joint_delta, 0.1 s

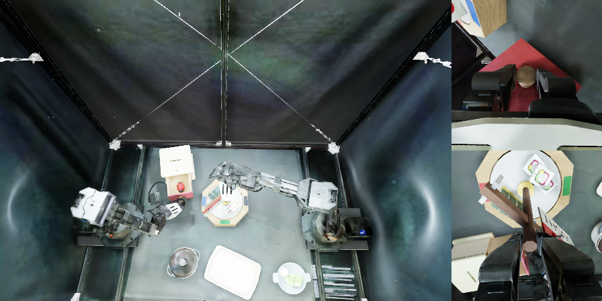R joints -15 21 -29 1 96 167, 116 -13 237, 0 1 -100, -100 2 0, 15. L joints -13 6 64 -90 -56 -31, 111 196 57, 75 -39 -54, -14 70 -70, 23. Camera -206 -10 1247, 44 0 -90, 2 -100 1

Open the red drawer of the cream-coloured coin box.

R500500500500500500485 L490506494496495504477
